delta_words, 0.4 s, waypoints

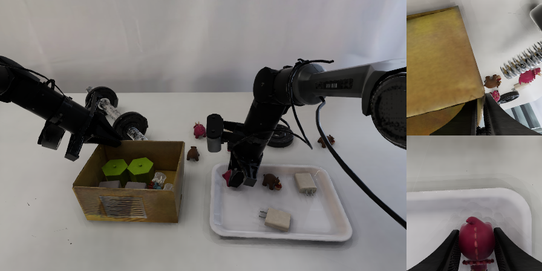R 63 424 420, -28 96 2, 5 -1 100, 31. L -199 362 467, 66 73 17, 6 -27 96, 6. Camera 457, -1 60 80, 100 1 0

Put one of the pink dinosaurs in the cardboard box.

R right 1 up 25 near 1 tipaway 0 close 4 L right 0 tipaway 0 close 5
